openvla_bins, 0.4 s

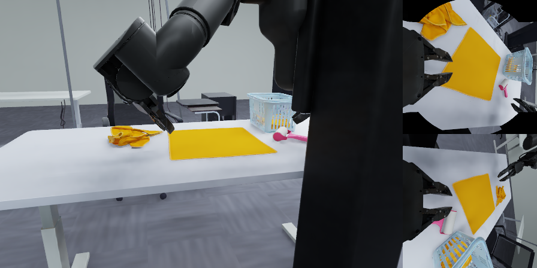R 367 -60 986, -70 60 38, 26 -28 92, 37. L -120 -21 913, 47 63 62, 61 27 -74, 37. Camera 324, 0 -96 -27

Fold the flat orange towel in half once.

112 135 120 127 119 123 84 135 134 125 125 138 133 85
